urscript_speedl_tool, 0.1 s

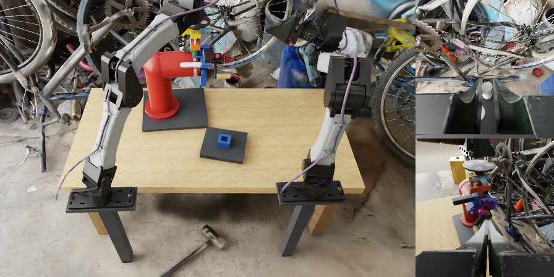R 203 593 984, -92 -17 34, 34 1 94, 0. L -55 570 1089, -11 17 98, 99 1 11, 15. Camera 1402, 0 75 66, 100 0 0

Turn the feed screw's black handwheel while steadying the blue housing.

speedl(in_tool([-0.077, 0.028, 0.178, 0.16, -0.21, 0.10]), a=5) # right
rq_move(255) # right
speedl(in_tool([0.000, 0.000, 0.000, 0.00, 0.00, 0.00]), a=5) # left
rq_move(255) # left
